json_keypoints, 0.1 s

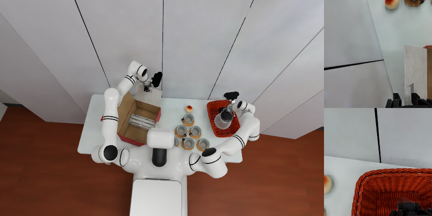R 476 -438 121, 42 9 -90, 21 -98 0, 20. L 527 111 268, 28 -8 -96, -92 25 -29, 26. Camera -180 -20 1355, 46 3 -89, 7 -100 1
{"right": {"points": [425.7, -447.9, 229.3, 471.6, -418.3, 120.6, 479.9, -457.0, 120.8]}, "left": {"points": [493.6, 120.3, 382.8, 505.9, 116.4, 261.3, 548.7, 104.8, 274.8]}}

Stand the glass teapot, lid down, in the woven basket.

{"right": {"points": [424.7, -446.7, 222.1, 472.7, -426.6, 113.5, 476.9, -446.1, 113.5]}, "left": {"points": [493.0, 119.5, 381.0, 505.3, 115.7, 259.5, 547.5, 103.9, 272.8]}}
